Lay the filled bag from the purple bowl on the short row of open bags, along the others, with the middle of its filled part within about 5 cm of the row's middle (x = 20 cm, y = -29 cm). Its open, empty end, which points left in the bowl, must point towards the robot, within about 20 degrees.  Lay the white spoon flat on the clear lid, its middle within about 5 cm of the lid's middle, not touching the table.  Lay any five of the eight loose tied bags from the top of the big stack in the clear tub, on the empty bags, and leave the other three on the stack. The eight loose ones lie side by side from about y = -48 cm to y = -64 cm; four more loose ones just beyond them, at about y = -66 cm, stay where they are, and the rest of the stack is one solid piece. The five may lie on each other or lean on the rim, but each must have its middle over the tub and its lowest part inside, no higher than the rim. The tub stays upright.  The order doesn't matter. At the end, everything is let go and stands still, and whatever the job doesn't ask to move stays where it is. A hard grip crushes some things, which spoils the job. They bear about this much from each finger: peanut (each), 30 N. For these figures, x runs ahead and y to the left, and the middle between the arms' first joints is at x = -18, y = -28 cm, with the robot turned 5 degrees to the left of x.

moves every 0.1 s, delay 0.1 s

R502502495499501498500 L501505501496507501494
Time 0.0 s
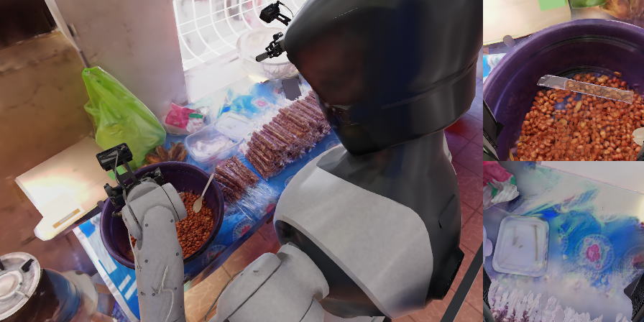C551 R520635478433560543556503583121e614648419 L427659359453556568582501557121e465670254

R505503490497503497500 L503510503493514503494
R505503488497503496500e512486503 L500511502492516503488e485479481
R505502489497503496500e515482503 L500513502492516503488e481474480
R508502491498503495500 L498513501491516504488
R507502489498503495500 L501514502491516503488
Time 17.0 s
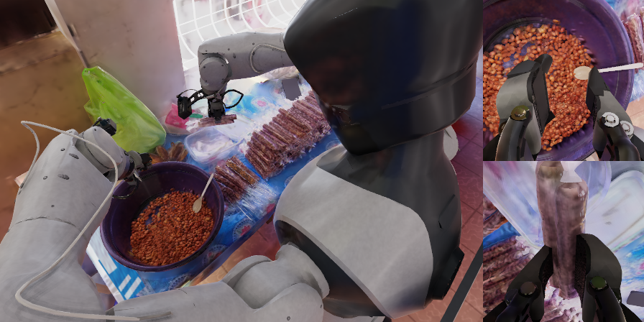C551 R477675431498599512481488597018e554594405 L434651362508582556587466537026e453575255

R482532496501492500500 L473491487506502499500
R492522497500495499500 L483495492504501499500
R496520498500497499500 L485496493503500500500
R495520500501496500500 L486495492503502500500
R496523498500495499500 L484495492503501499500e495514492
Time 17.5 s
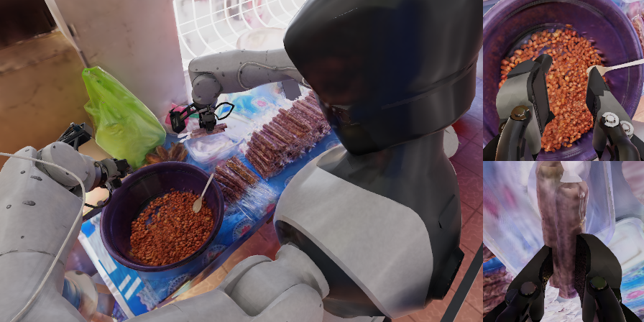C551 R471687430496599513471486595018e547602402 L424648357511578561587463532026e452580249

R498516499500497499500 L488497495e496512494
R499513499 L491497497502501500500
R499511500500499500500 L492497496502502500500
R500511500 L491498496
R501510500 L493499497501500500500
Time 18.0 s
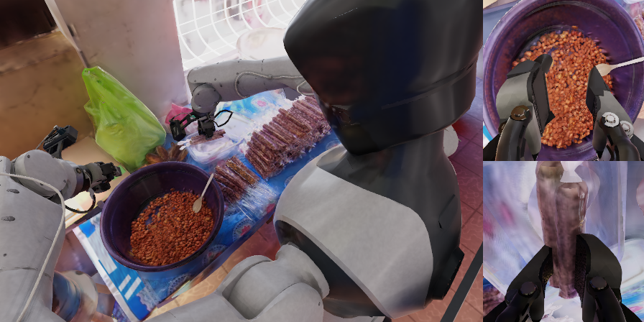C551 R470693430495599513468487594018e545606402 L419646355513576563588461529026e450583247

R500509500 L494499497502501500500
R500508500501499500500 L494498497
R500507500 L494499497
R501508499 L495499497501500499500
R501506499 L496500498
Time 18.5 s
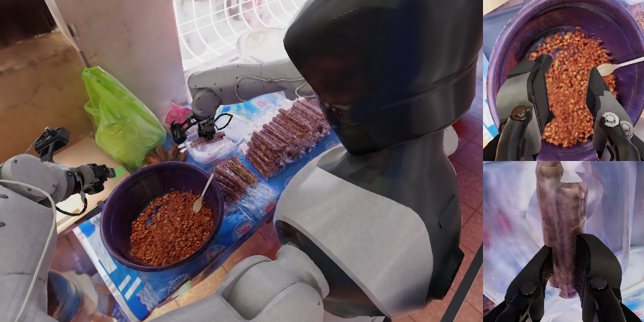C551 R470696430495599513467486593018e545608402 L417645353514575565588461527026e450584246

R501504500 L498500499
R501502500
R501502500
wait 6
R500500500500500499515
R500499500500500500515
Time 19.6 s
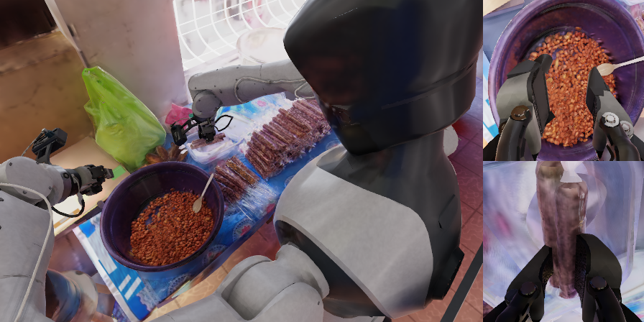C551 R470697430496599514467486593022e545608402 L416645353514575565587460527026e450585246

R499498500499500500510
R500497501
R500486500
R501475498499501500500
R505458501496508500500
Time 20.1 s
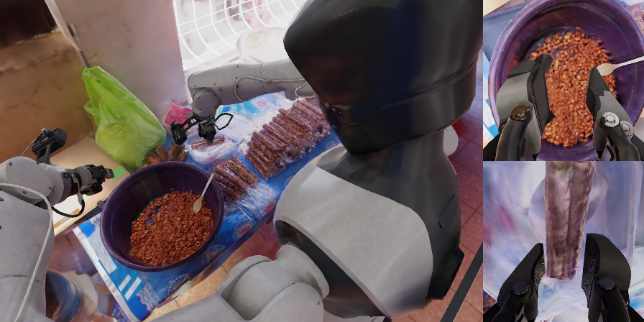C551 R470692429497599512467487594032e546606402 L416645353514575565587460527026e450585246

R510450502493514499500
R518450505493516499500
R525454506492516499500
R529468506495516500500
R529479506499517501500
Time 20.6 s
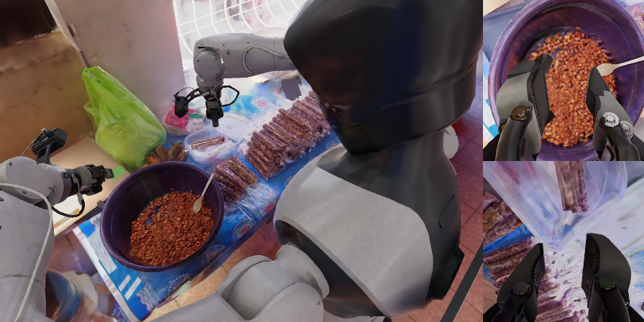C551 R481671430501600500495500600032e555596406 L416645353514575565587460527026e450585246

R533488504500516500500
R534491505500515500500
R534494504499514500500
R534496504500513500500
R534497505500513500500e530482503
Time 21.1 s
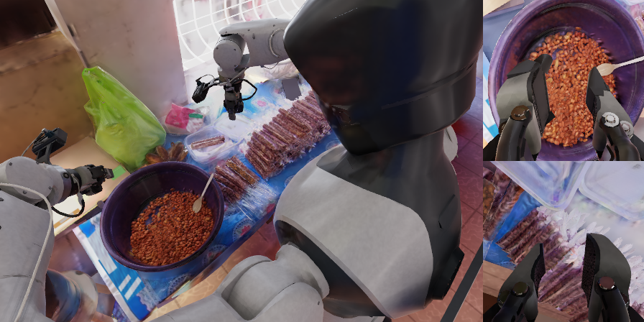C551 R498668432501600500523500597032e571586411 L416645353514575565587460527026e450585246

R534496504499513500500e530483502
R535496505500514500495
R534496504500514500495
R534497504500513500500
R533497504500513501500
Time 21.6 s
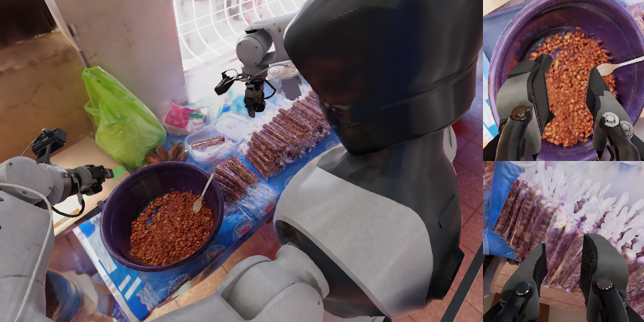C551 R515667434501600500547500588027e586580412 L416645353514575565587460527026e450585246

R534497503500513501500
R534496503499513500500
R533496503499514500500
R533497504500514501500
R519498502500507501500
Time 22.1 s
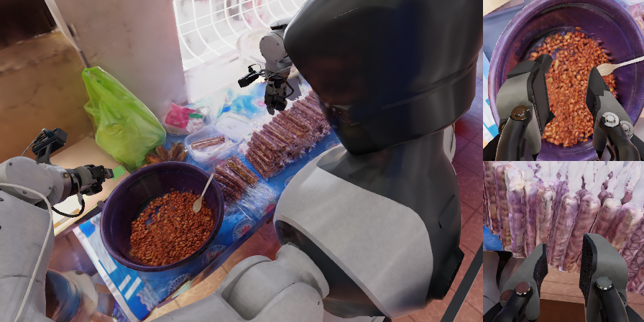C551 R531667435501600500565499576027e600578413 L416645353514575565587460527026e450585246

R516498501499506500495
R519499502500508500495
R520500502500509501500
R512499501500505501500
R509500501499503500500
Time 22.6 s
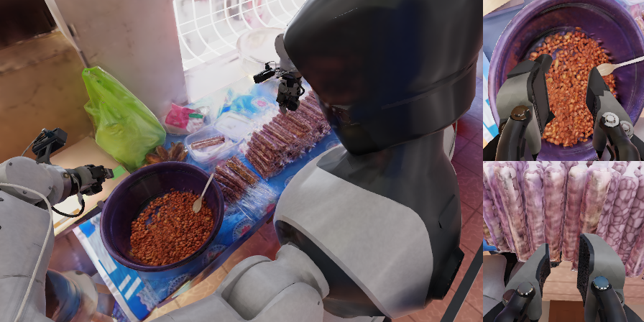C551 R541667436500600500575500566023e611578412 L416645353514575565587460527026e450585246

R510501501500503500500
R510501501
R508500501500502500500
R507500501500503500500
R507501501
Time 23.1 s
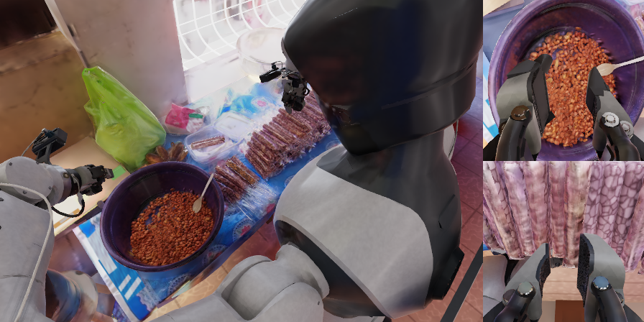C551 R545668436501600500578500562023e615579411 L416645353514575565587460527026e450585246

R507501501500502500500
R506500501
R502499500
R500499500
hold
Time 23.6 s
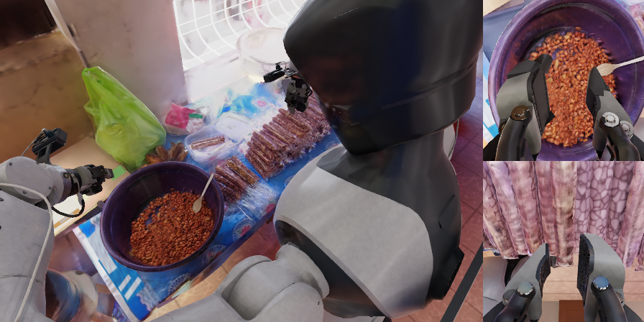C551 R547668437501600500579499561023e616580411 L416645353514575565587460527026e450585246

hold
R500509500
R500519500
R501520498
R502515498
R501512499
R501511500
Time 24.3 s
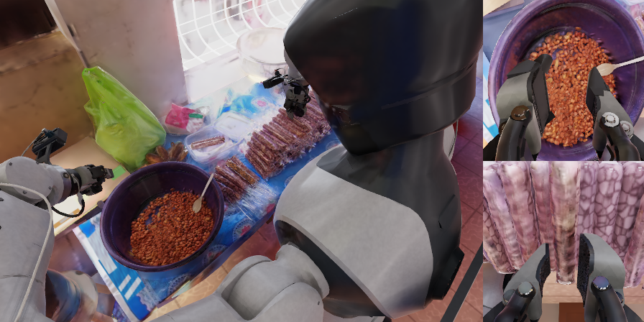C551 R547675437500600500579500561023e616582413 L416645353514575565587460527026e450585246

R501507500499500500494
R501503500499500500494
R501501500500500500489
R500500500500500500490
R500500500500500500492
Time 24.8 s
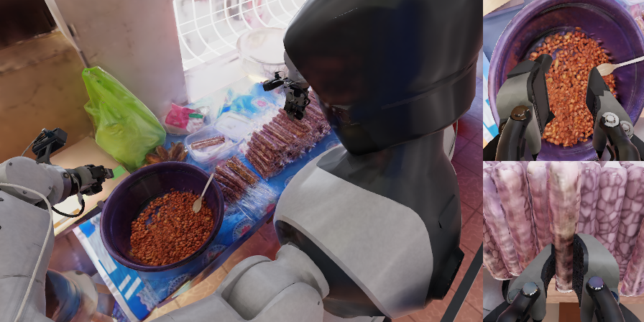C551 R547677436500600500579500561009e616583413 L416645353514575565587460527026e450585246

R500499500500500500495
R500488500500500500495
R500477500500500500495
R498471502501500501495
R498471502501500501495e506494494
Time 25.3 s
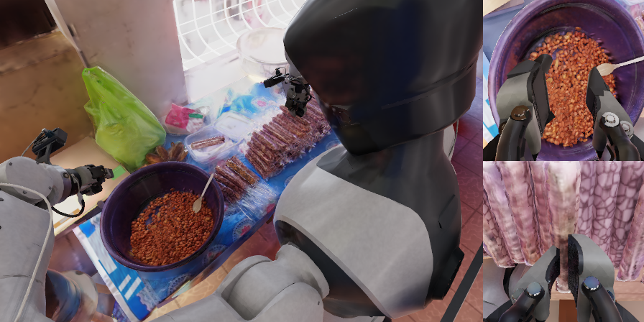C551 R548670436501600499579500561006e617581412 L416645353514575565587460527026e450585246

R498482502500500501504e504498497
R498493502
hold
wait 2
R486501497500494500500
R472502494500487500500
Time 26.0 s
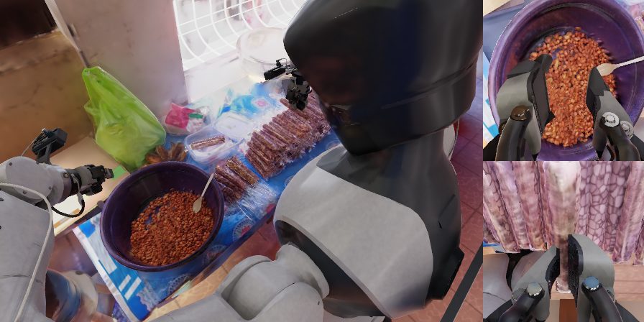C551 R545665436500600499577501563006e615579411 L416645353514575565587460527026e450585246

R466504493501485499500
R466505493501485499500
R466505492500484499500
R466504493500484499500
R467504493500485499500
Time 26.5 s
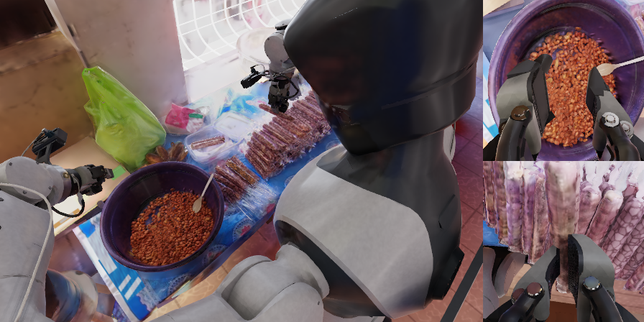C551 R529667433500600499559501581006e601578413 L416645353514575565587460527026e450585246

R467504493500485500500
R466505493500484500500
R466505492500484499500
R466505492501485499500
R466505492501485500500
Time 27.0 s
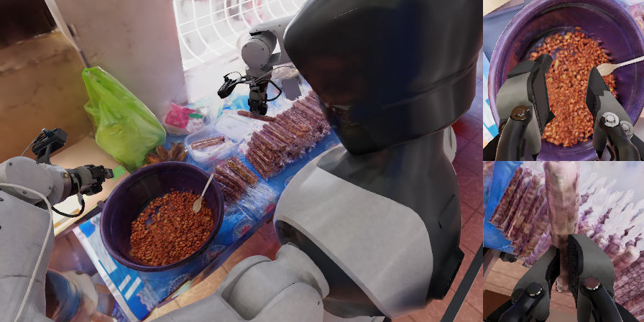C551 R511668430500600500531500595006e583581412 L416645353514575565587460527026e450585246

R466505492500484500500
R465505492500485499500
R465506492500484499500
R465508491500483500500
R468511492500482500500
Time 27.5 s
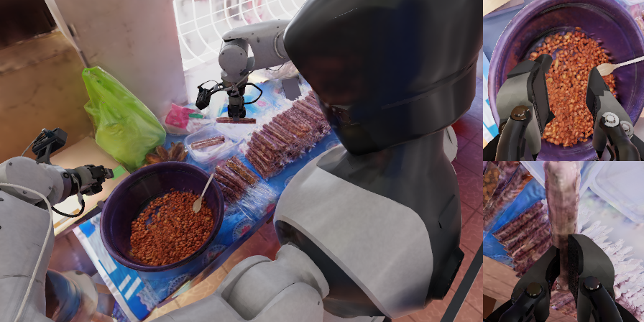C551 R493670427500600500502500600006e567586410 L416645353514575565587460527026e450585246

R470513492500481500500
R472519493500486500500
R473523493500491500500
R479529493500492499500
R485532494500492499500e479520491
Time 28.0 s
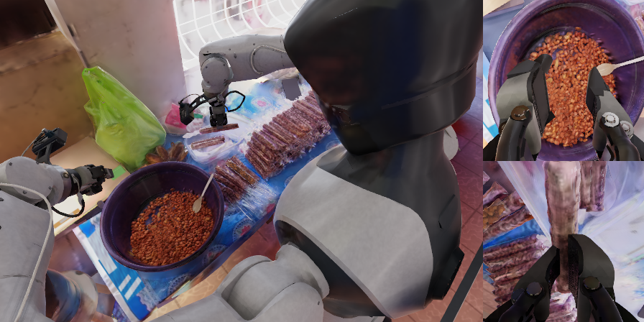C551 R481677425500600500479500598006e555595406 L416645353514575565587460527026e450585246

R493523496500495499500
R496519498500496500500
R494519498500495500500
R496521497500496499500
R496516497
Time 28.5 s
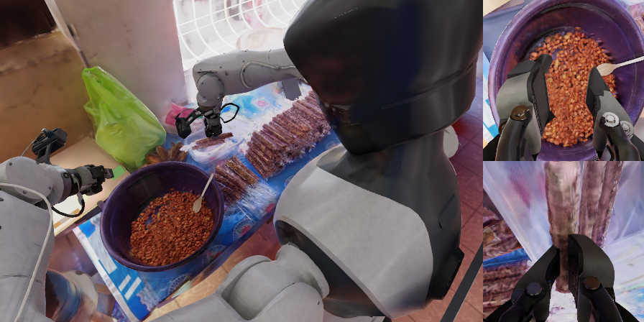C551 R476689423500600500469500595006e549602404 L416645353514575565587460527026e450585246

R499513499500498500500
R499511499
R500510499
R500509499
R500509499
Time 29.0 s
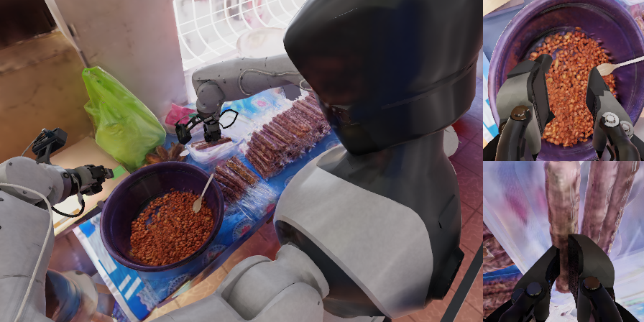C551 R476694423500600500467500595006e548605404 L416645353514575565587460527026e450585246

R499509499500499500500
R499509499
R500506499
R500503499
R500502499
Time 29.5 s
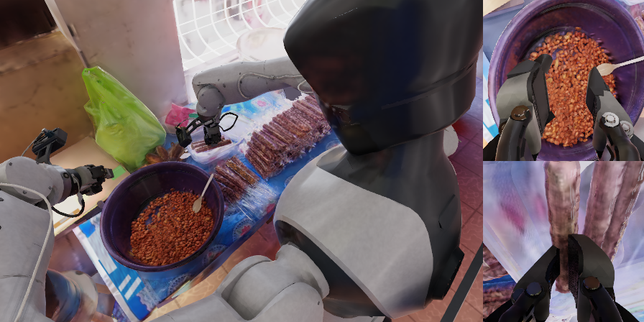C551 R476697423500600500467500594006e547607404 L416645353514575565587460527026e450585246

R500502499
R500502499
R500502499
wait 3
R500500500500500500515
R500499500500500500515
R500499500500500500510
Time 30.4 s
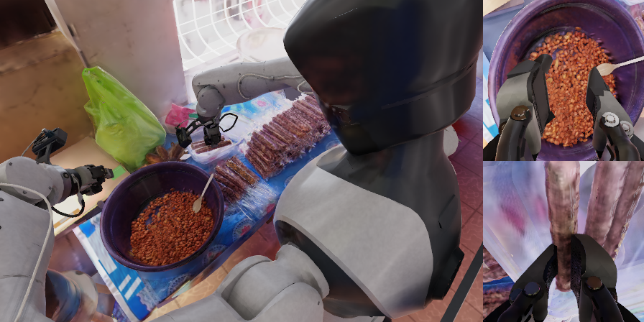C551 R476697423500600500467500594018e547606404 L416645353514575565587460527026e450585246

R500498500
R501486500
R502474500500501500500
R507461501500509500500
R513454502500516500500
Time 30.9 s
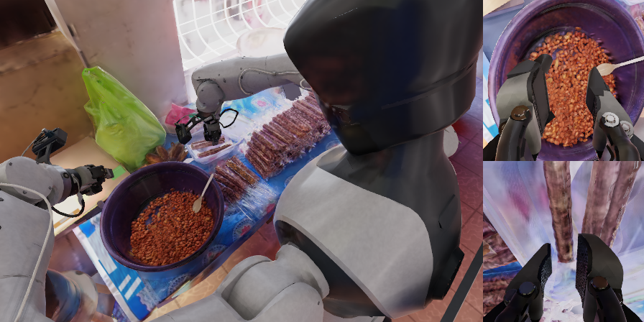C551 R477691423501600500470500595020e549603404 L416645353514575565587460527026e450585246

R522457504500518501500
R530464504500518501500
R531477504500517500500
R527486504500518500500
R529492502500518500506
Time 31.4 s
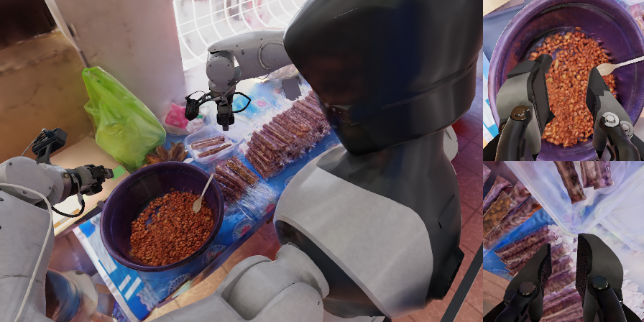C551 R490674424501600500506500600020e563587408 L416645353514575565587460527026e450585246

R531493503500518500506
R533495503500517500506
R534496503500517501500
R535496503499517501500
R535496503499517500500
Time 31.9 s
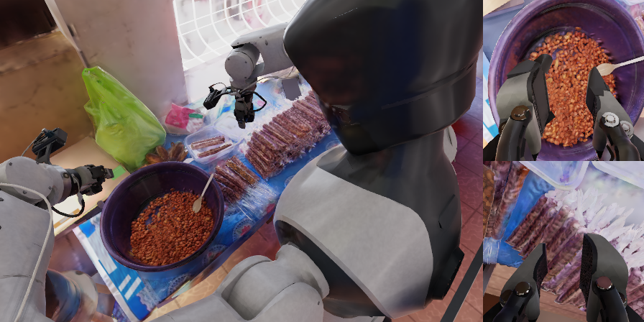C551 R506672426500600500538500593028e578581411 L416645353514575565587460527026e450585246

R534497503500517500505
R534497503500517500505
R534497502499517500505
R534497502499517501500
R520497501500510501500e524503504
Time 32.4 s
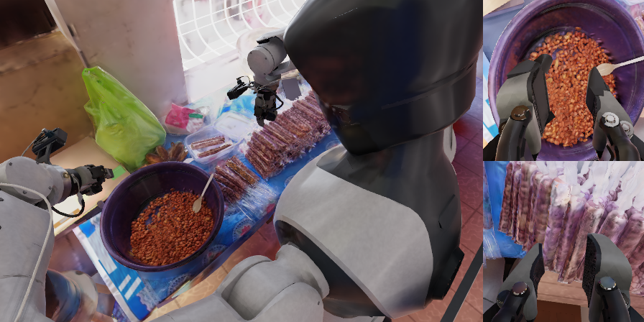C551 R524672427501600500565500576034e593578413 L416645353514575565587460527026e450585246

R517498501500509500500e521505504
R519500500499511500500
R520500500499510501500
R512500500500506501500
R509501499500503500500
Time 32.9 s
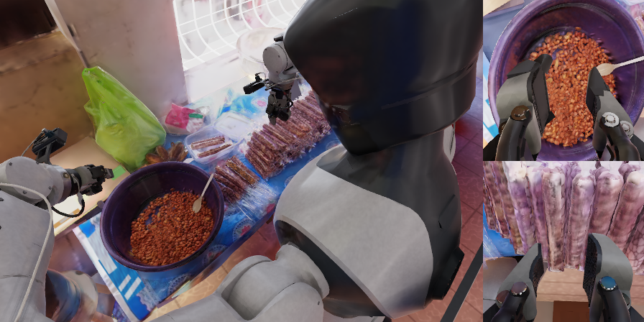C551 R532672428500600500576500565034e604580414 L416645353514575565587460527026e450585246

R510502499500503500500
R510502500500503500500
R508502500499502500500
R507501500500502500500
R508501500500502500500e505496496
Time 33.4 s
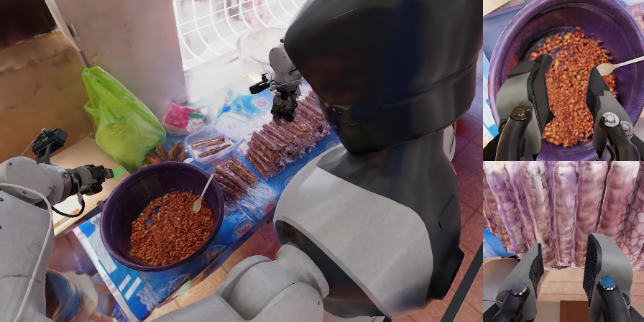C551 R536673428501600500579500562034e607580413 L416645353514575565587460527026e450585246

R507501500500502501500e505495496
R507501501
R504500499
hold
hold
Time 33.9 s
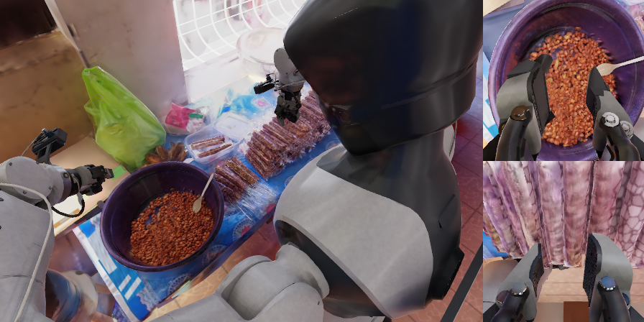C551 R539673428500600500580500560034e609580413 L416645353514575565587460527026e450585246

hold
R500510499500501500506
R500520499500501500506
R502520497499501499505
R501514497
R500511498
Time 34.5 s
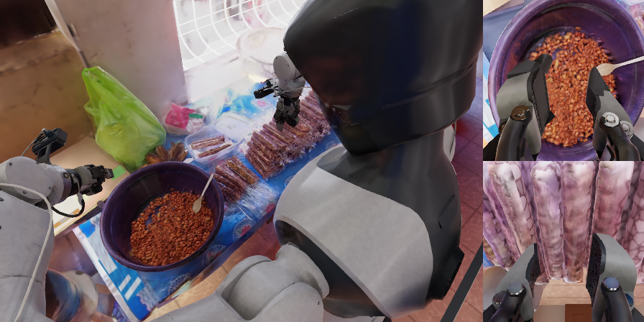C551 R539680428500600500580500559041e608582414 L416645353514575565587460527026e450585246

R500510498
R501506498499500500494
R502503499499500499494e495495497
R501502499499500499488e495493496
R500499502501500500488
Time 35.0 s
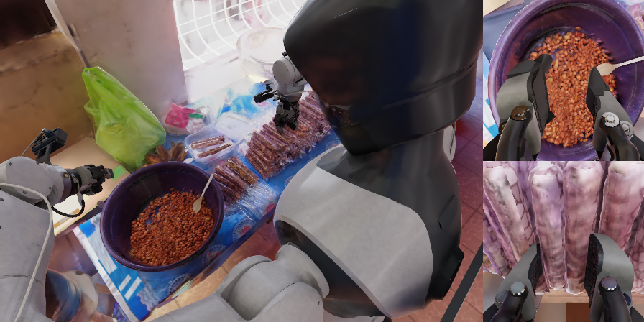C551 R539683428501600499580500559032e607582415 L416645353514575565587460527026e450585246

R500499501501500500488
R500499500500500500488
R500488499500500500488
R499477500500500500489
R499471502501500501490
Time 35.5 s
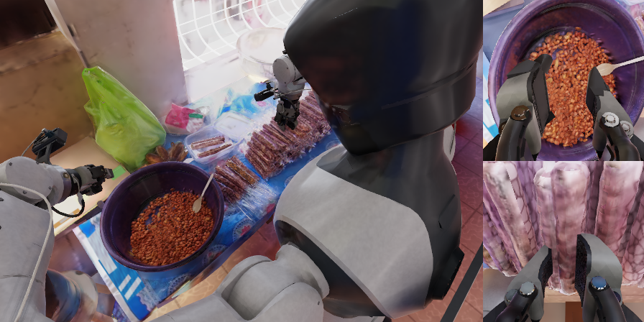C551 R539678427501600499580500559018e607580413 L416645353514575565587460527026e450585246

R498471502501500501494
R499483502501500501494e501489492
R499494502501500500494
R501499502500500499504
hold
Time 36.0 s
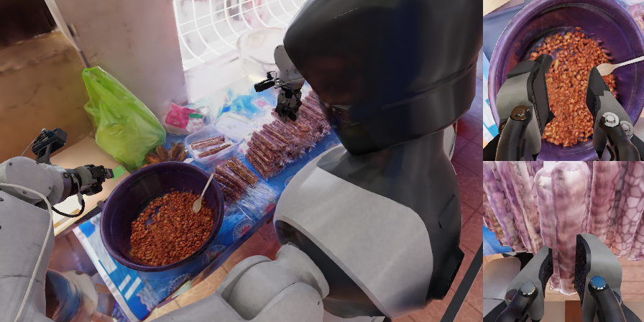C551 R539671428500600499580500560018e607576410 L416645353514575565587460527026e450585246

hold
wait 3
R485501500501495500500
R470502500501489500500
R464503500501486499500
R465503500501487499500
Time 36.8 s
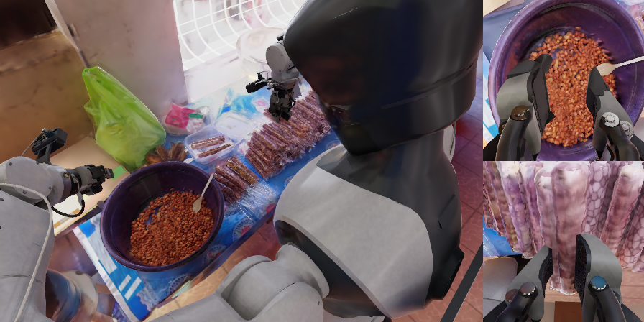C551 R529671428500600500572500569018e599576410 L416645353514575565587460527026e450585246

R465503500502487499500
R465503500502487499500
R464503500501487499500e467511502
R464503500501487499500e468513501
R464504499501487499500
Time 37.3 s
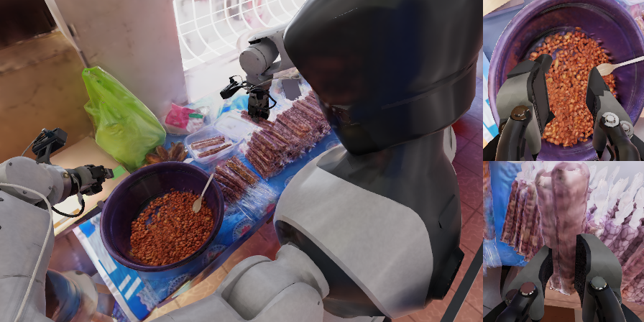C551 R513672429501600503555497583018e583578411 L416645353514575565587460527026e450585246

R464504499501487499500
R464504499501487499500
R464503499501487499500
R464504499501487499500
R464506499502486500500
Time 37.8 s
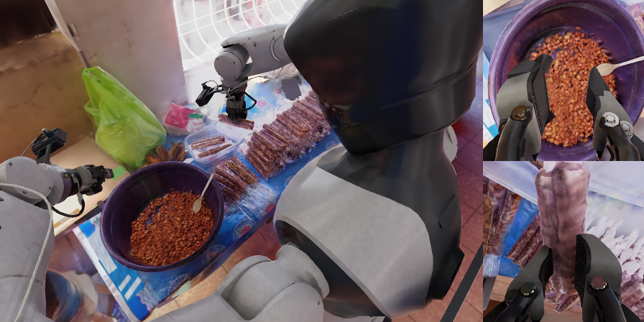C551 R493673430502600505531495595018e564586408 L416645353514575565587460527026e450585246

R465509499502485500500
R465511499501484499500
R468517499501488499500
R472522498501492500500
R484516498500495499500
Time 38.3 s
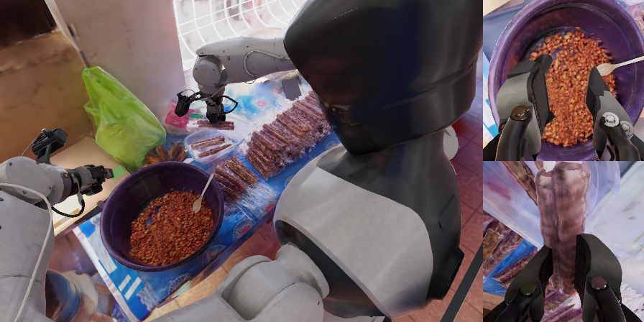C551 R476680430500600508508492599018e550596403 L416645353514575565587460527026e450585246

R491516499500496499500
R492518501501496500500
R493520499501496500500
R495515499500497500500
R498512500
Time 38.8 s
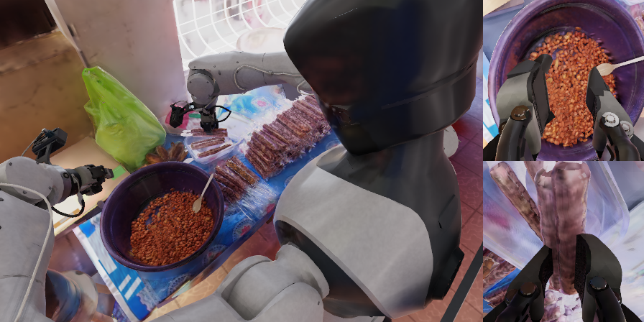C551 R472687430500600508501492600018e545604401 L416645353514575565587460527026e450585246

R499510501500499499500
R499509500
R499509500
R500509500501499500500
R500508500
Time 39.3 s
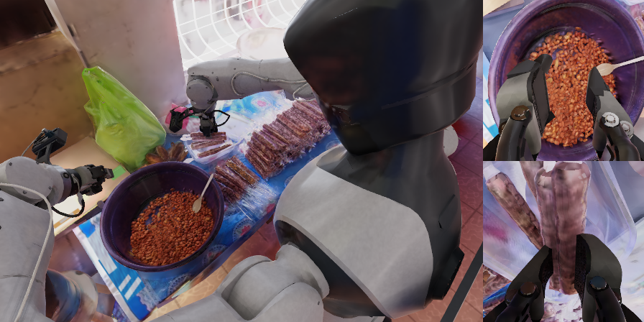C551 R472691430500600508500492600018e543608400 L416645353514575565587460527026e450585246

R501508500
R501505501
R500502500
hold
hold
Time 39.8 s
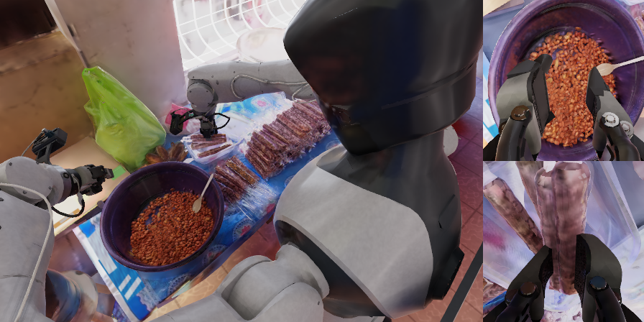C551 R471694430500600509499491600018e543609400 L416645353514575565587460527026e450585246

hold
hold
R501500501500499500515
R501500501500499500515
R500499500500500500510
R500498500
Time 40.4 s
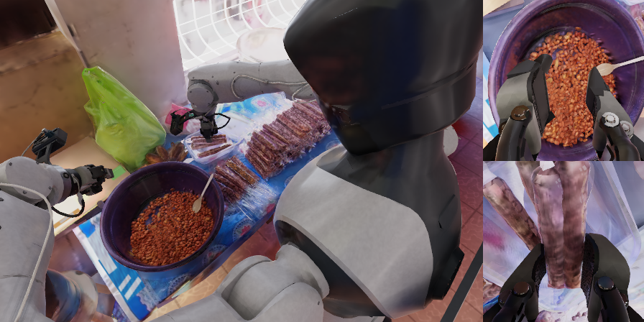C551 R472694430500600509499491600031e543608400 L416645353514575565587460527026e450585246

R500485500
R500474499
R499458495
R500450491
R500454482500498500500
